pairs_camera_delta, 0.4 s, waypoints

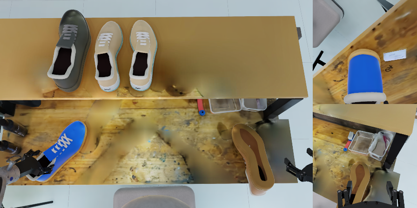R 423 160 836, -31 -54 78, 93 -36 12, 69. L -404 201 1012, 32 -10 94, -76 -63 19, 69. Camera 1118, 0 -31 -95

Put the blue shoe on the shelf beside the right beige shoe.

L: position x=+1 y=+8 z=+21 rotation rx=-0.2 ry=+0.3 rz=-0.2 grip=+1
